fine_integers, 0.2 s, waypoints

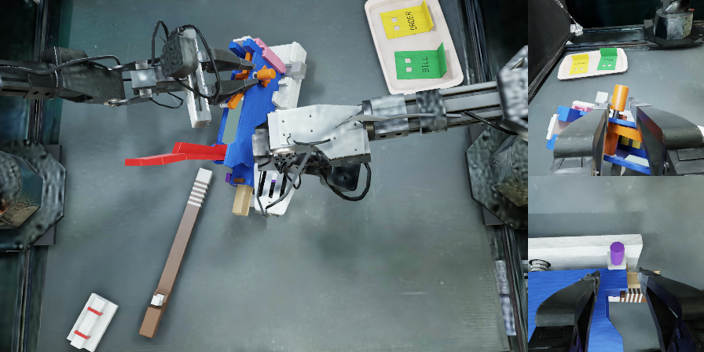R -12 -8 116, 0 1 -100, -97 25 0, 34. L 151 20 153, 15 -97 -20, -99 -14 -7, 15. Camera -199 8 874, 24 0 -97, -4 -100 -1
-1178,-833,11636,-19186,24797,64,3412,15132,1977,15325,14464,-13255,12570,1467

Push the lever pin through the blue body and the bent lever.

-1072,-859,11102,-19274,24630,-272,3400,14847,2111,14317,14579,-13314,12475,1543
